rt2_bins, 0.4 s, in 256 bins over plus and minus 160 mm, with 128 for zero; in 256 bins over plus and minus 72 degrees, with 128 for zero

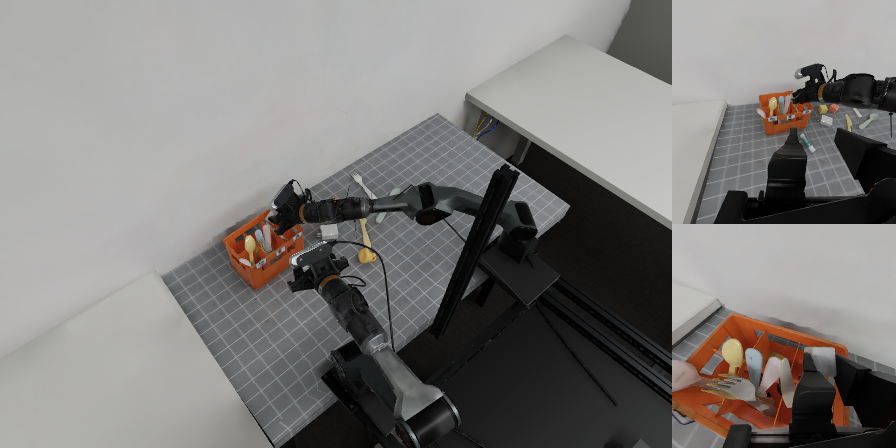R 483 190 139, 74 33 -59, 40 -91 0, 27. L 220 259 281, 86 -19 -47, -21 -98 1, 49. Camera -286 585 1197, 47 -39 -79, -63 -78 0

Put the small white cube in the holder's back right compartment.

0 131 130 129 128 128 128 255 128 128 128 128 128 128 129
